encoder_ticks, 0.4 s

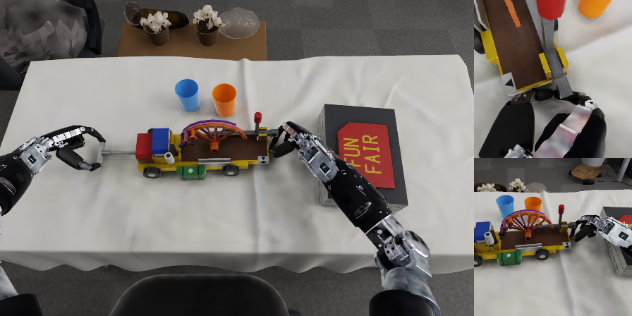R joints -54 -26 40 -59 -4 33 16, 500 -121 14, 18 54 -82, 95 -32 0, 0, tips 27 31 139, 16 53 137, 2 26 75, -14 30 76, -32 34 79. L joints -79 55 -125 -41 66 -27 -15, 471 329 30, -1 -65 -76, 100 -1 0, 59, tips -16 7 143, -6 89 138, 6 33 70, 22 35 69, 39 39 69. Camera 112 -23 772, 42 0 -91, -1 -100 0
1437,1748,2505,1376,1997,2418,2227,0,27,31,139,16,53,137,2,26,75,-14,30,76,-32,34,79,1150,2679,626,1581,2795,1745,1878,59,-16,7,143,-6,89,138,6,33,70,22,35,69,39,39,69

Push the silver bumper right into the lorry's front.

1437,1748,2505,1376,1997,2418,2227,0,27,31,139,16,53,137,2,26,75,-14,30,76,-32,34,79,1146,2673,626,1588,2798,1748,1867,13,-16,7,143,-6,89,138,6,33,70,22,35,69,39,39,69
